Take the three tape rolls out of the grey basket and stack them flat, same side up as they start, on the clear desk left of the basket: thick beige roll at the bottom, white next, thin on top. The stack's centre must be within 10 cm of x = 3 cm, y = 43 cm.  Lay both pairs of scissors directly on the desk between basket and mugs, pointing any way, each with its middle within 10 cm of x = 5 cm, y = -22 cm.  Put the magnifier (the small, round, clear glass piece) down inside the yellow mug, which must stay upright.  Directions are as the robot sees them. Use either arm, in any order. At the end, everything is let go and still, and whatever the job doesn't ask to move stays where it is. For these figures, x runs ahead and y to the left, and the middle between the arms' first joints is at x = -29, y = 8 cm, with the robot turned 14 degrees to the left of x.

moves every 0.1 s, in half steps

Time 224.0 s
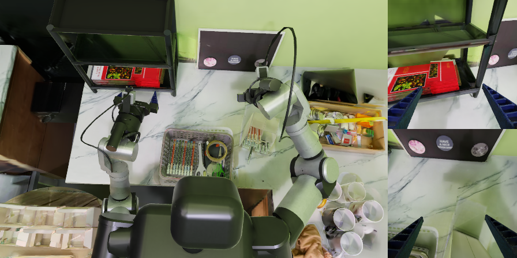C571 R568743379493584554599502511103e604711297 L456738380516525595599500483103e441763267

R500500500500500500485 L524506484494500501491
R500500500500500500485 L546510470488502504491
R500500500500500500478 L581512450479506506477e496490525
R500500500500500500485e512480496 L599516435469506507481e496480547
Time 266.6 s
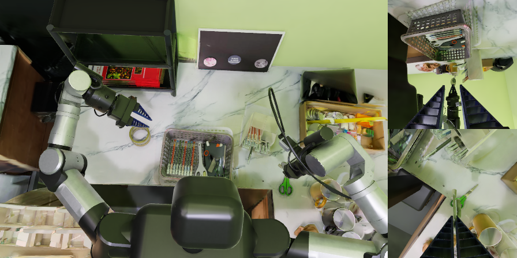C571 R598739302494599509582500557006e626668240 L467739342576561477529500596027e409704296

R623514461492528479494 L494506501
R623516461495526481494 L494506501
R621520462497522484494 L492506503
R619524460498520486494e479476459 L492506503e495482497
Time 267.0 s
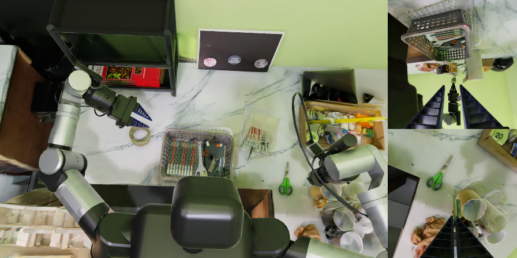C571 R624743294509599506590489542006e623665230 L467738342576561476530500595027e409704296

R615534461500516488494e480480467 L494506503e495480497
R613542461500514490494 L490508504
R577550473501510494494 L492506503
R542556487500506498494 L492504503
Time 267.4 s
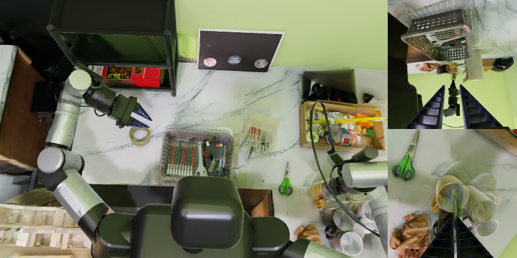C571 R643752289516599506592483535006e621662226 L467739342575561476530500596027e408702296

R515534495 L492504503
R504510497 L492504503
L492506501
L492506501
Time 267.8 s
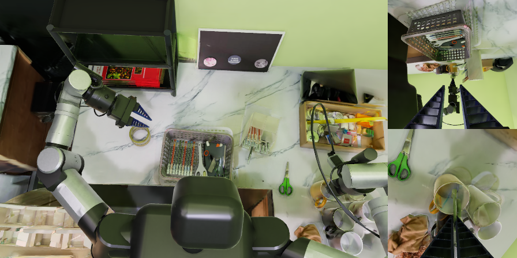C571 R644755288515599505593484534006e622663227 L467739342575561477529500596027e408702296

L496504501
L496504503
L496504503
L496504501
L498504500
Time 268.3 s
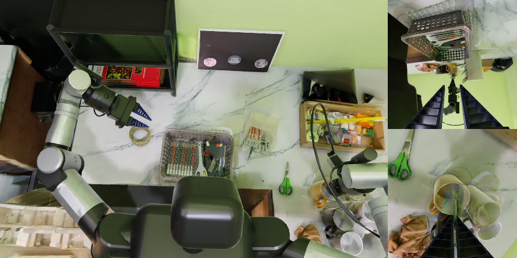C571 R644755288515599505592484534006e622663227 L467739342575561477529500596027e408702296

L496504501
L496504503
L496504501
L496504501
L496504501
L496504503
L496504503
L496504501
L496504501
L496504501
L496504501
L496504501
L496504501
L496504501
L496504501
L498504500
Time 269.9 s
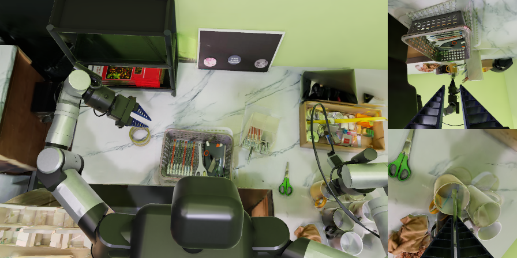C571 R644755288515599505592484534006e622663227 L466739342575562477529501596027e408702295

hold
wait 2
R504524501
R507546505
R506566501
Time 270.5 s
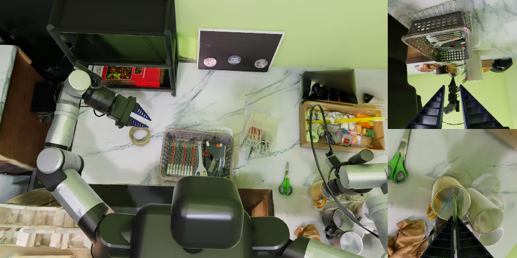C571 R645761289516599506592483535006e623664230 L466739342575562477529501596027e408702295

R509574503
R508570499
R508560499
R510556498
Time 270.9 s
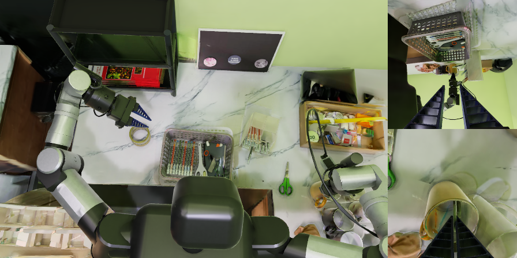C571 R647774290515599506592483535006e626667235 L466739342575562477529501596027e408702295

R510556498
R508542499
R506528497
R504514497500502498514
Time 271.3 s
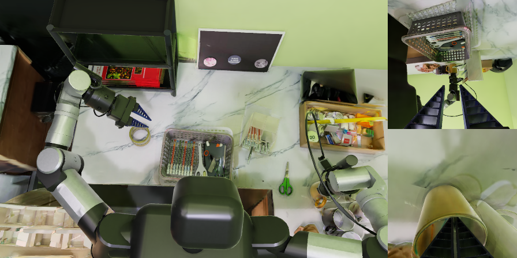C571 R649781291516599506592483535007e627670239 L466739342575562477529501596027e408702295

R502506498
R498502498
R498502498500500502491
R498502498500500502491
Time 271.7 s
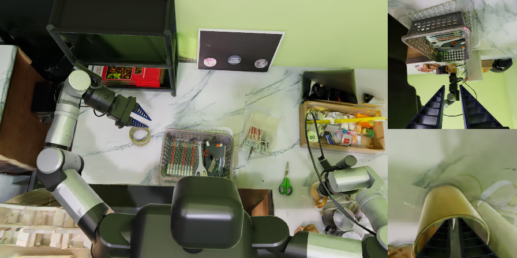C571 R648781291516599506592483535012e627670239 L466739342575562477529501596027e408702295

R500502498500502500495
hold
hold
hold
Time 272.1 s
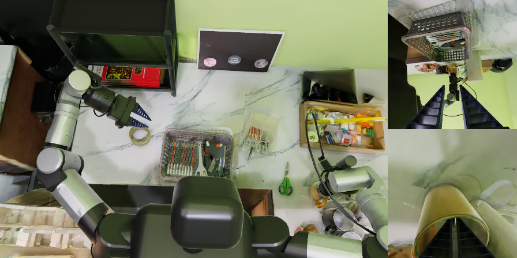C571 R648781291516599506592483534008e627670240 L466739342575562477529501596027e408702295

R491502495492500515500
R484502490489500530500
R489498498489502532500
R489498496487502533500
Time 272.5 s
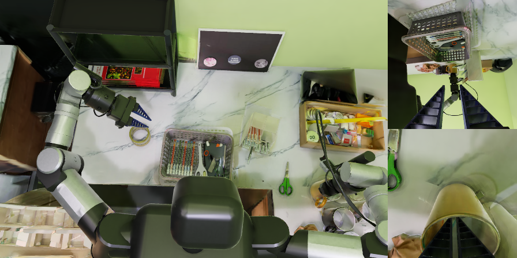C571 R644782289495600498593506535008e628672243 L466739342575562477529501596027e408702295

R496498501493502517500
R506500501
hold
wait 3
R498468502
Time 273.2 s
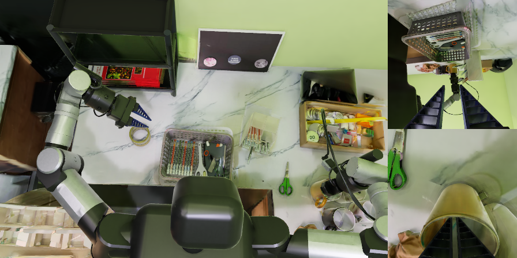C571 R644781288490599496593511534008e629673244 L466739342575562477529501596027e408702295

R498438502
R491410508
R479398508
R438412518506502497500
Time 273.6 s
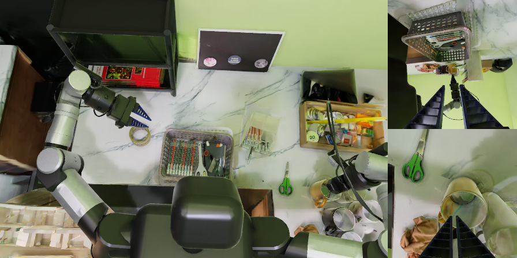C571 R641763289491599496594510533008e627669238 L466739342575562477529501596027e408702295

R403430526508504497500
R379452528508500497500
R377464528507502495500
R371476527508502497500
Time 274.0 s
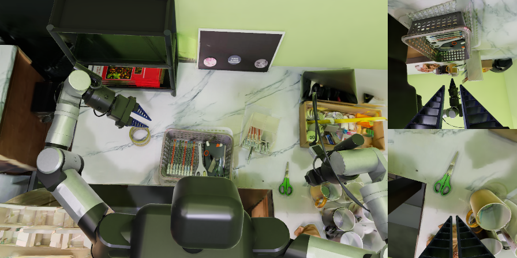C571 R617754295493600501596506528008e626667236 L466739342575562477529501596027e408702295

R371482531509500494500
R371490531509502494509
R371494529509502494509
R371500531511502494512
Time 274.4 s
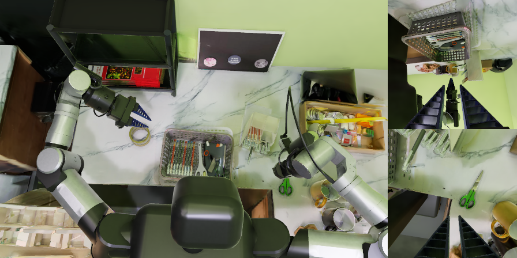C571 R590752302498600508597500523018e627672250 L466739342575562477529501596027e408702295

R372504533511502494508
R373510531509502494511
R374514533511502494508
R374522535511504494511
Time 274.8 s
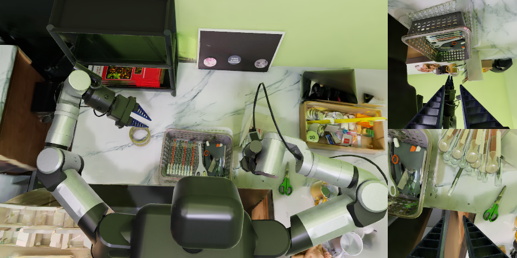C571 R564755309503599516598494517032e619682280 L466739342575562477529501596027e408702295

R378528532509504494508
R382534534509504492505
R384538535509504492500
R388548535507504495500
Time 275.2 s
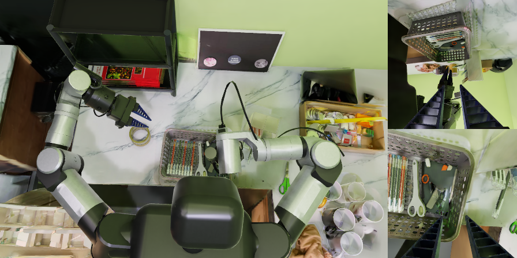C571 R538763316508597523598489513039e595690304 L466739342575562477529501596027e408702295

R390554534507506495500
R404570532505506495500e381518538
R414580530505506495500e392520524
R451576522505504495500
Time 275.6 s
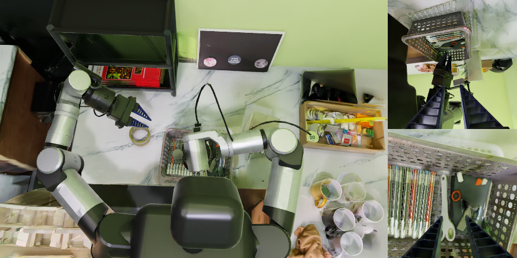C571 R519777323511596527599486509039e573696311 L466739342575562477529501596027e408702295

R477570510
R496542503
R500514498
hold
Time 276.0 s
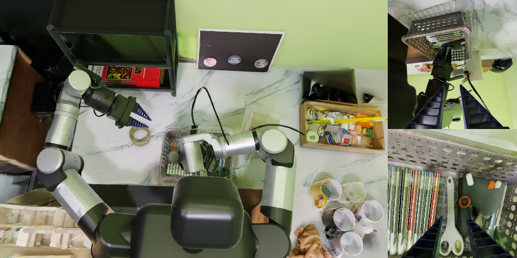C571 R517784324512595527598485509039e569700312 L466739342575562477529501596027e408702295

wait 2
R500504498
R500508498
R502512498
R502512498
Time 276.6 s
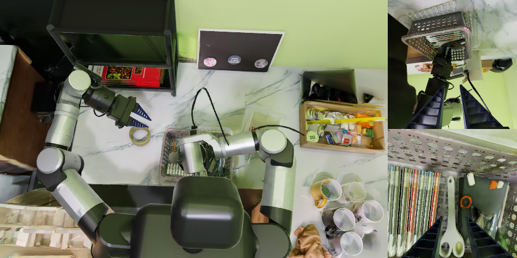C571 R517786324512595527598485509039e569701312 L466739342575562477529501596027e408702295

R502512498
R500512498
R500512498
R502510498
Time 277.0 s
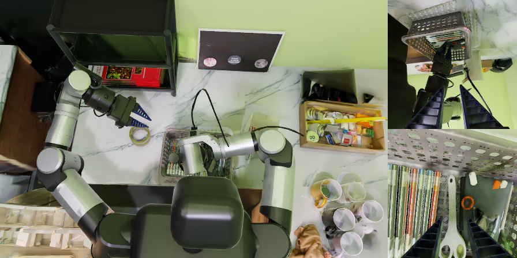C571 R517788324512595527598485509039e569702312 L466739342575562477529501596027e408702295

R502510498
R500512500
R500512500
R502510498
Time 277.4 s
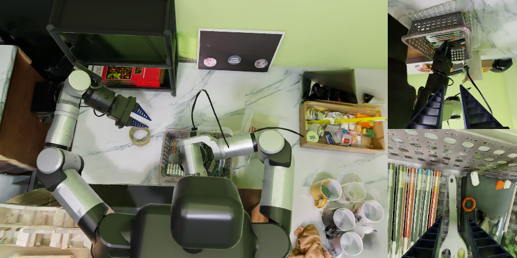C571 R517790324512595527598485509039e568703312 L466739342575562477529501596027e408702295

R502508498
R500508498
R500510500
R502510500
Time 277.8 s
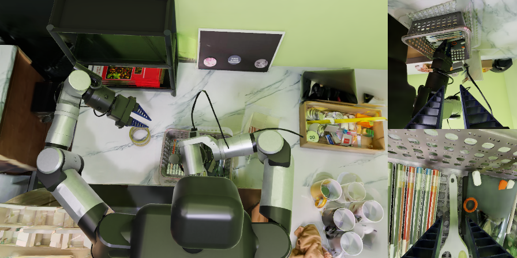C571 R517791324512595527598485509039e568704312 L466739342575562477529501596027e408702295

R502510498
R500510498
R500506498500502500460
R500500500500500500460
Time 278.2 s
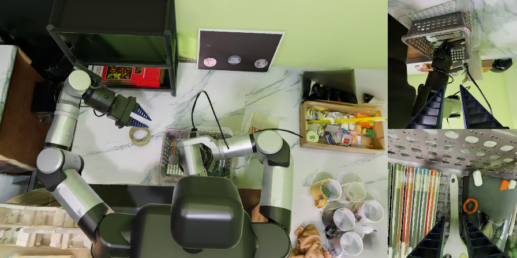C571 R517792324512595528599485508030e568704312 L466739342575562477529501596027e408702295

R500500500500500500470
R500500500500500500470
R500500500500500500470
R500468502
R500436502
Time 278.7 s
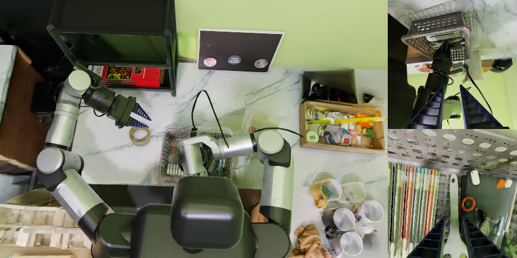C571 R517788323513595527598485508030e569702312 L466739342575562477529501596027e408702295

R499402508
R502388510
R521378515501502504490
R541376517501504508490
